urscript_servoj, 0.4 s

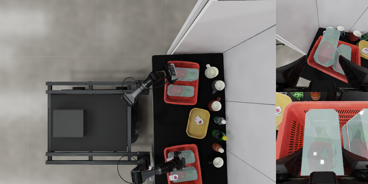R joints 6 72 -35 0 25 0, 294 -266 81, 56 8 -83, 13 -99 0, 85. L joints 39 50 -61 -20 64 27, 220 404 266, 68 19 -70, 27 -96 0, 99. Camera -14 244 2011, -2 1 -100, 100 -1 -2
servoj([0.1073, 1.2576, -0.6143, 0.0027, 0.4328, 0.0007]) # right
rq_move(37) # right
servoj([0.6872, 0.8656, -1.0620, -0.3453, 1.1124, 0.4654]) # left
rq_move(2) # left

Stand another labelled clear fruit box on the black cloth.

servoj([0.1070, 1.2059, -0.7164, 0.0024, 0.5906, 0.0010]) # right
rq_move(58) # right
rq_move(0) # left
